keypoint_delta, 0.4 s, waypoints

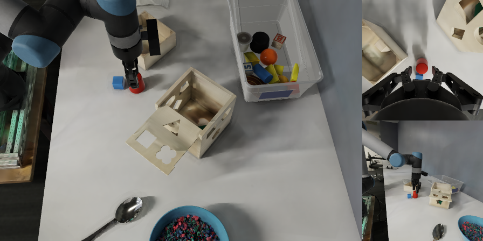R -134 774 533, 0 100 0, 12 0 -99, 60. Camera 841, -1 89 45, 100 1 0

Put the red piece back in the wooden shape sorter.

R499521500505501497495501505
